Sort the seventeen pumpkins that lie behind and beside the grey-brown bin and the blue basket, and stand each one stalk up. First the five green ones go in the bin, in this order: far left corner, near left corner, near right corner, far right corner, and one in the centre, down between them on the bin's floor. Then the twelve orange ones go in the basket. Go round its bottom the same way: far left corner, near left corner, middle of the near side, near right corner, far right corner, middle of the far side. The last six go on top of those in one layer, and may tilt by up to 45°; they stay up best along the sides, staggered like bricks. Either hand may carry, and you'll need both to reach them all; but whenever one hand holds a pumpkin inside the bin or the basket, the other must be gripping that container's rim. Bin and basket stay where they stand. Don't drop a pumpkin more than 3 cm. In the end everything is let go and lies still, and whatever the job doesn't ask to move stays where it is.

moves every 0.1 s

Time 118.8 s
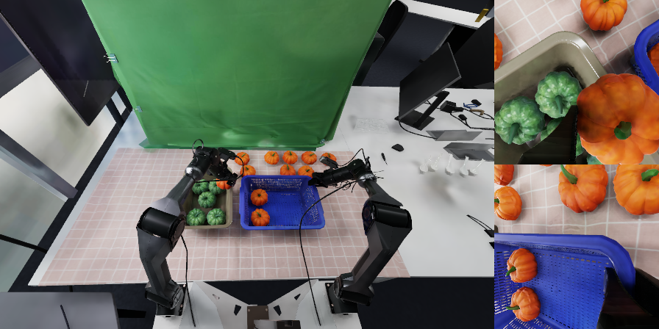C551 R579692378450582527585552498018 L485676372519596522585496447078

L538499484498502500500
L529500487
L529503486498501501500
L531505484498502501500
L537505481497502500500
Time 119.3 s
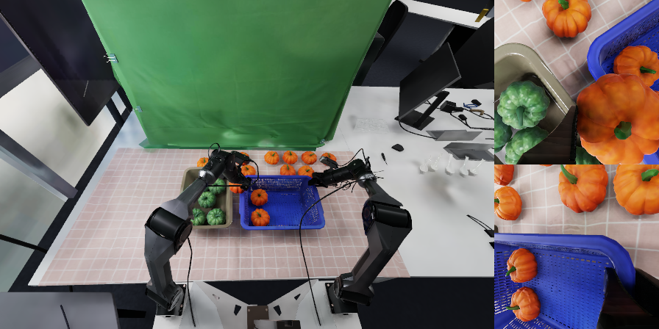C551 R579692378450582527585552498018 L500677367521596520583493445078

L528504485
L528505485498501501500
L530506483498502501500
L536507481497503501500
L527506485
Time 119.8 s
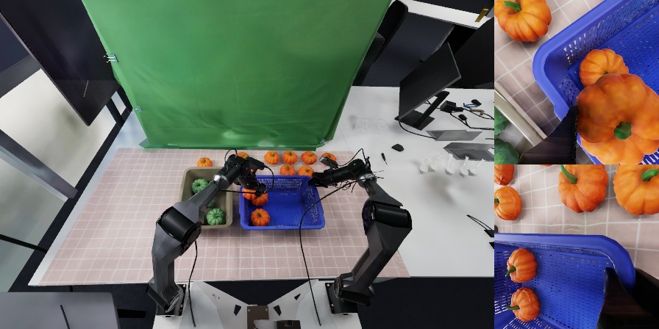C551 R579692378450582527585552498018 L514679361523596517581491442078

L526508484498502501500
L527510481497502501500
L533512479497502501500
L526509484
L524511484498501501500
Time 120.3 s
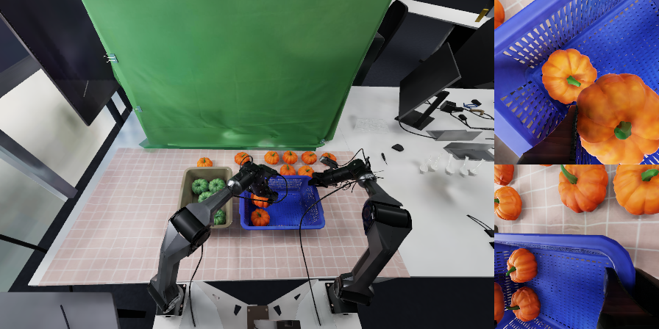C551 R579692378450582527585552498018 L525683354523596512579488440078

L523512485498502501500
L524513485498502501500
L522512486
L517509490499501501500
L513507492
